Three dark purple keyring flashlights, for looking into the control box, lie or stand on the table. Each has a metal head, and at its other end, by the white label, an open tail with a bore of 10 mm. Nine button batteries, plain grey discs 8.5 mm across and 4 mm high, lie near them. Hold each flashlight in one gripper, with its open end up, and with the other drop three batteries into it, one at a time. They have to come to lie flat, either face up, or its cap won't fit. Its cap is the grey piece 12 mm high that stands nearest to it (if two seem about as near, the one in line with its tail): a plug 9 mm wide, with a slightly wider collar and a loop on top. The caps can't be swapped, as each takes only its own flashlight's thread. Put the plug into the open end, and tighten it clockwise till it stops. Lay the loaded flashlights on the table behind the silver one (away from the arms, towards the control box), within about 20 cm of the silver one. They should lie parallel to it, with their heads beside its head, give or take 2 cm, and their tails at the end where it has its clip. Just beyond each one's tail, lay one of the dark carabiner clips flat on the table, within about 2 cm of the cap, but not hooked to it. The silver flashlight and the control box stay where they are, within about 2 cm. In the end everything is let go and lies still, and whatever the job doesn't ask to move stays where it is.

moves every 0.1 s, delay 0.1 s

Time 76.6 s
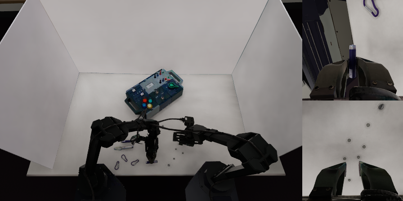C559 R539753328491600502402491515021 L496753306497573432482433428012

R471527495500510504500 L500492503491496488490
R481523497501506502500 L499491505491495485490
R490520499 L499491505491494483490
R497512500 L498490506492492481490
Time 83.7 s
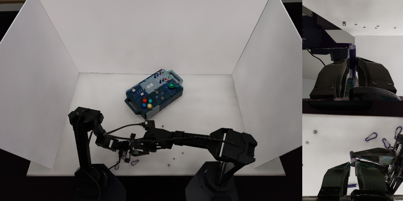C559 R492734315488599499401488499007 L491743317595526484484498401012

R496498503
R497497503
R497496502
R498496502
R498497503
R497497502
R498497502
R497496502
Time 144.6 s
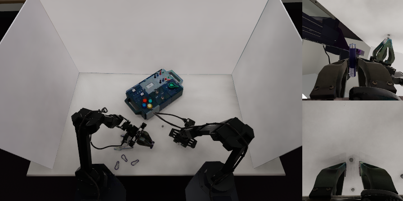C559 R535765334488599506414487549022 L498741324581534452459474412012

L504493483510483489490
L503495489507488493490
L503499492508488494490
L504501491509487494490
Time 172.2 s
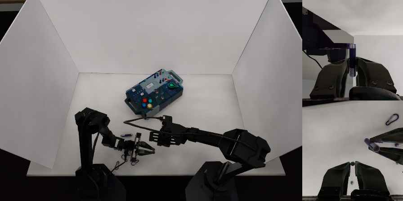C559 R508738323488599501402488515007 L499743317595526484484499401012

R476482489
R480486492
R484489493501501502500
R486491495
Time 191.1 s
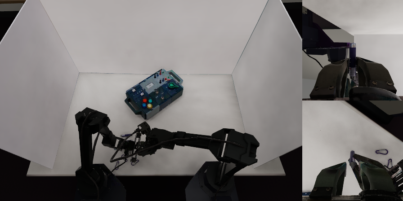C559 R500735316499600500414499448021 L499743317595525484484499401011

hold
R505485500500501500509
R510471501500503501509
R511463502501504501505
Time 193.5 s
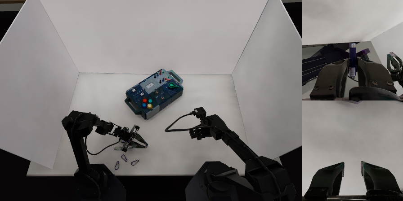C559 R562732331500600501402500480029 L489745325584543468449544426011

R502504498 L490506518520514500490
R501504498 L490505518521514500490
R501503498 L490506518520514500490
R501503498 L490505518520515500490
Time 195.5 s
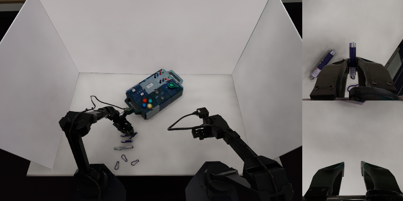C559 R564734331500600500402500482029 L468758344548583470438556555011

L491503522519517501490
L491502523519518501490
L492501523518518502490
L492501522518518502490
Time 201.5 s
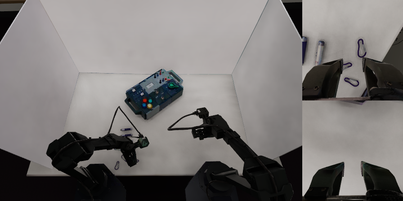C559 R564734331500600500402500481029 L467760312503600494462507592035

L505504486
L504503490501499501500
L503505494
L501507497
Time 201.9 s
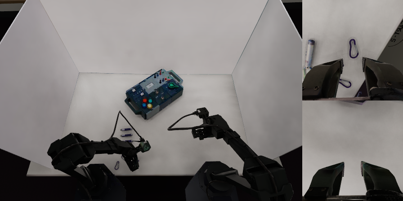C559 R564734331500600500402500481029 L469761307502600495460505591035

L502508499
L501509499
L501509499
L500507499
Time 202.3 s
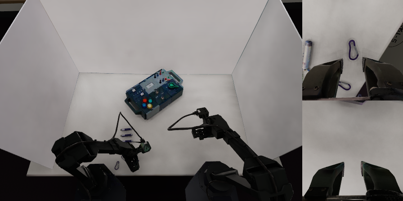C559 R564734331500600500402500481029 L469763307501600496459505591035

L501504499
L501502499
L501502499
L501502499
L500502499
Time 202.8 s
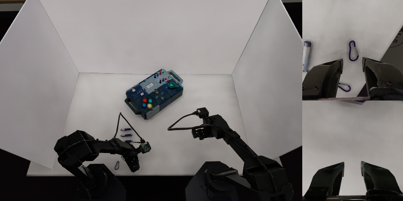C559 R564734331500600500402500481029 L469764307501600496459505591035

hold
hold
hold
hold
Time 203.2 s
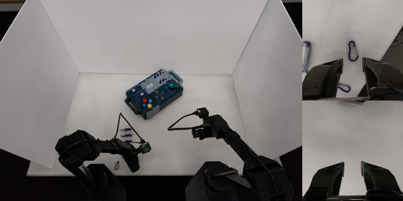C559 R564734331500600500402500481029 L469765307501600495459505591035

hold
L500503500500502500500
L500506500
L500508499
L500508499
L499508499500501500500
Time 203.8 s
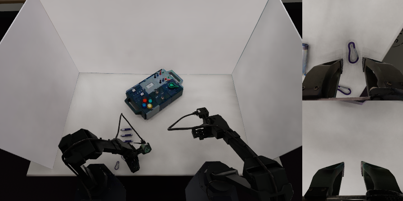C559 R564734331500600500402500481029 L469767307501600495461505592035

L498508499
L499506499
L498504499
L499502499
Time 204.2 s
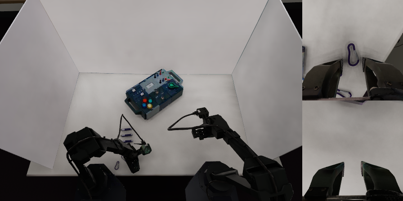C559 R564734331500600500402500481029 L469769307501600496462505592035

L499502499
L499502499
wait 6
L498500499
hold
L499500499500500500481
L498500499500500500481
L499500500500499500488
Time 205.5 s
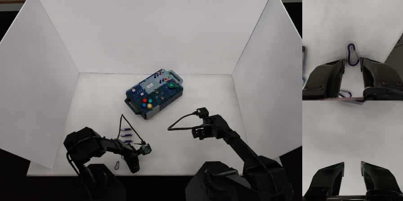C559 R564734331500600500402500481029 L469769307501600496462505592024

hold
hold
hold
L485491505500502501506
L471482510500505501500
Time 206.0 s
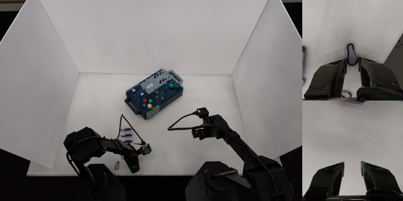C559 R564734331500600500402500481029 L469768307501600496463505593020

L464482520500505500500
L466488526500505500500
L470493525500504500500
L472494527501505500500
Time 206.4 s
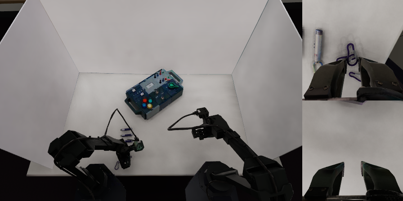C559 R564734331500600500402500481029 L458764313501600495471505596020

L472494530501505500500
L475495530500505500500
L479494536501504500500
L481494539501505500500
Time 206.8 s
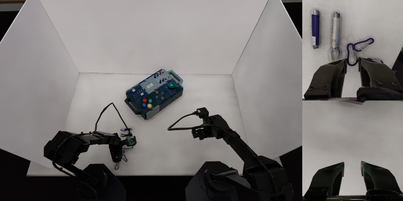C559 R564734331500600500402500481029 L448762320500600494478506597020

L481495538501505500500
L485501533502505500500
L488507526501505500500
L492509523501504500500
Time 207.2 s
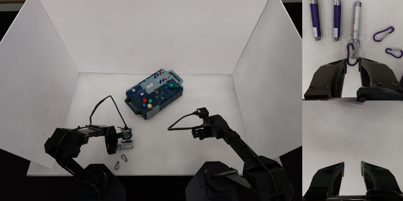C559 R564734331500600500402500481029 L442762330500600494486506599020

L493508521501503499500
L495506519502503499500
L496504515
L498504513
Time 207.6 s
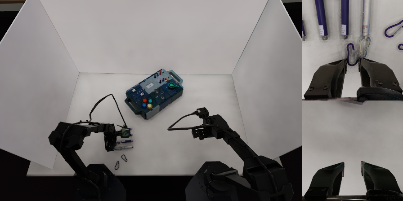C559 R564734331500600500402500481029 L440765334500600494491506599020

L499505509
L499506508
L499506507
L499506507
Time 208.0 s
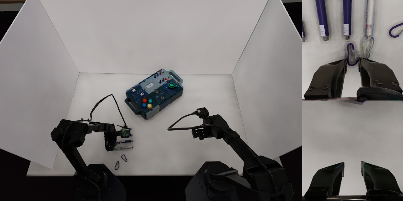C559 R564734331500600500402500481029 L439768335500600494492506599020

L499504507
L499502507
L499501507
L499501507
L499501507
L499501507
L499501507
L499501507
L499501507
L499500507
L499500507
L499500507501499500514
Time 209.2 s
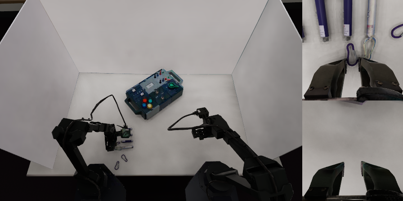C559 R564734331500600500402500481029 L439769335500600494492506599020

L499500507501499500508
L499500507
L499500508
L499500506
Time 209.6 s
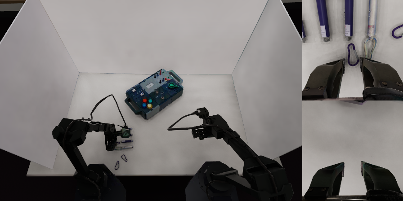C559 R564734331500600500402500481029 L439769336500600494492506599027

L499500504
L499500504
L499491504
L499482503
L503477500501506500509
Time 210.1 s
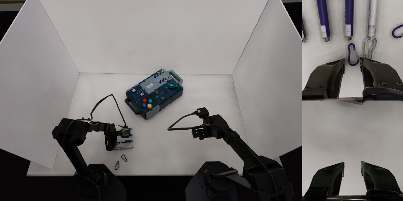C559 R564734331500600500402500481029 L439768335500600494492506599027

L506478496501512500509
L509485491502518500505
L512491486501522500500
L512496483500523500500
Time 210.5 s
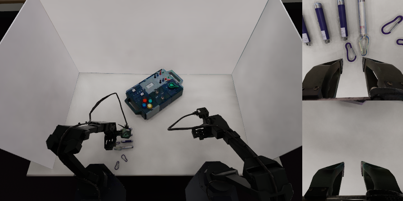C559 R564734331500600500402500481029 L441762334500600495506505600036

L512496483500523500500
L512497482500523500500
L512497482500523500500
L511497483500523500500
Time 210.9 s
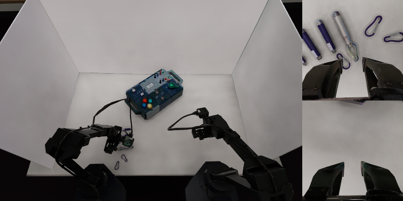C559 R564734331500600500402500481029 L445761329499600495534505594036

L511497482500523500500
L512497483501523500500
L512497482500523501500
L511497482500523501500
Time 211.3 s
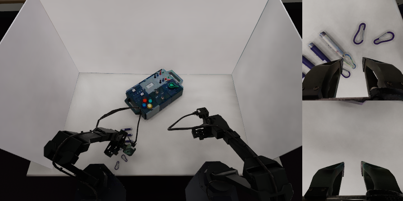C559 R564734331500600500402500481029 L450760324498600496558505581036

L510498483500522500500
L506498487500515500500
L505501490500515500500
L504504491500517501500
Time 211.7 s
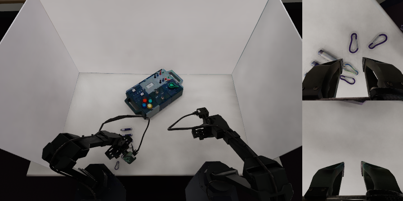C559 R564734331500600500402500481029 L453760320497600497575504565036

L503504492500514501500
L501506493499508501500
L499507496499503501500
L498508497
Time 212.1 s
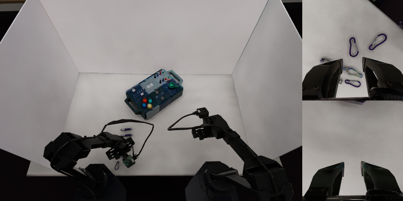C559 R564734331500600500402500481029 L455761318496600498584504555036

L498509497
L498509497
L498506496
L498503496
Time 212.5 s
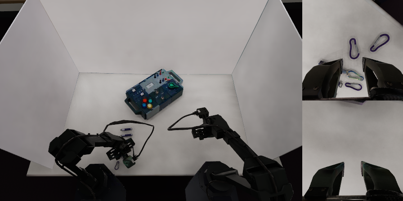C559 R564734331500600500402500481029 L455764318496600498584504554036

L497502495
L498501496
L498501497
L498501496
L498501496
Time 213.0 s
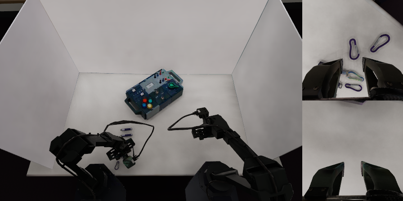C559 R564734331500600500402500481029 L455764318496600498584504554036

L498500498
hold
hold
hold
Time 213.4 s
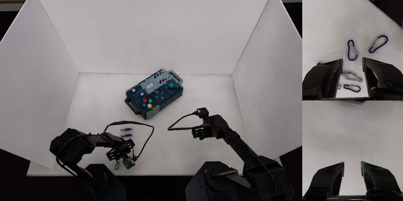C559 R564734331500600500402500481029 L454765317496600497584505554036

hold
L500503500
L500506500
L500508500
L500509500
L500509500
L500509500
